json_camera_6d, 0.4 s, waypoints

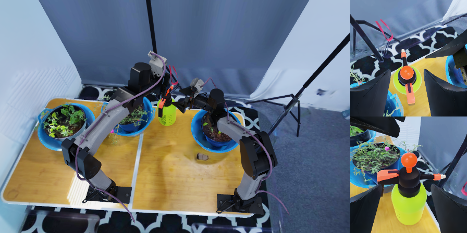R 12 -96 910, -89 -41 19, 45 -76 47, 82. L -53 -153 850, 49 -48 73, 85 45 -27, 55. Camera 993, 1 -52 -85
{"right": {"position": [0.012, -0.096, 0.910], "rotation": [0.053, -0.506, -0.861, 0.447, -0.759, 0.473], "gripper": 0.082}, "left": {"position": [-0.053, -0.153, 0.850], "rotation": [0.198, -0.752, -0.629, 0.848, 0.453, -0.274], "gripper": 0.055}}

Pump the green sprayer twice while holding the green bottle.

{"right": {"position": [0.012, -0.094, 0.913], "rotation": [0.051, -0.509, -0.859, 0.449, -0.757, 0.475], "gripper": 0.082}, "left": {"position": [-0.053, -0.154, 0.849], "rotation": [0.203, -0.748, -0.632, 0.844, 0.460, -0.274], "gripper": 0.056}}
